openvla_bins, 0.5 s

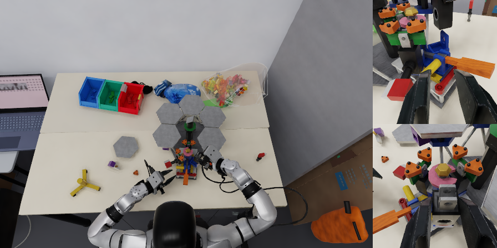R 54 137 995, -73 -20 66, 57 -70 42, 26. L -61 212 1003, 79 -37 49, 56 76 -32, 23. Camera 1102, 1 -47 -88

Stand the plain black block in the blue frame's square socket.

121 127 136 128 131 128 0 128 128 128 128 128 128 73
